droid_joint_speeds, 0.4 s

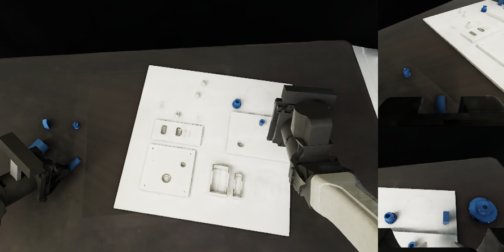R joints 1 103 53 17 9 6, 464 -263 51, 83 -15 -53, -17 -99 0, 40. L joints 15 104 48 6 49 42, 395 246 17, 61 -61 -50, -71 -70 -1, 10. Camera 154 -14 735, 42 -4 -91, -7 -100 1

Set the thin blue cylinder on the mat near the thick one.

[0.00, 0.00, -0.01, 0.02, 0.00, 0.01, 0.46, 0.00, 0.00, 0.00, 0.00, 0.00, 0.00, 0.93]
